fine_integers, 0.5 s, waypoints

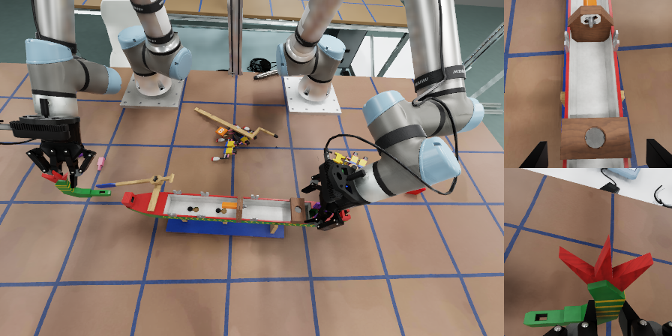R 570 -424 183, 70 -8 -71, 14 -96 25, 23. L 621 204 153, -3 -50 -86, -100 6 0, 85. Camera 816 17 706, -50 7 -86, 2 100 6
56950,-42378,18279,27327,3300,10982,2259,62061,20352,15305,18635,-19758,5031,8501

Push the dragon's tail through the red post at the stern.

57278,-40017,16713,29256,-1458,12191,0,62062,20356,15303,18637,-19758,5032,8515
